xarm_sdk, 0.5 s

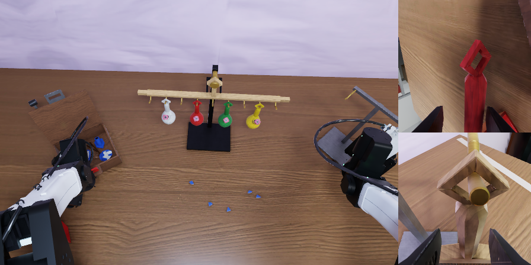R 415 -434 155, 59 -69 -41, -76 -65 1, 38. L 276 453 66, -6 71 -70, 4 -70 -71, 38. Camera 66 59 849, 47 -1 -88, 1 -100 2
right.set_servo_cartesian([414.7, -433.6, 154.8, 178.1, -65.5, -47.4])
right.set_gripper_position(333)
left.set_servo_cartesian([275.7, 452.6, 65.9, -134.4, 0.8, 4.1])
left.set_gripper_position(331)

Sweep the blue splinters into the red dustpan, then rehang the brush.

right.set_servo_cartesian([414.6, -438.8, 158.0, 178.5, -66.5, -48.1])
right.set_gripper_position(335)
left.set_servo_cartesian([274.1, 449.4, 59.6, -135.7, 1.0, 3.2])
left.set_gripper_position(0)
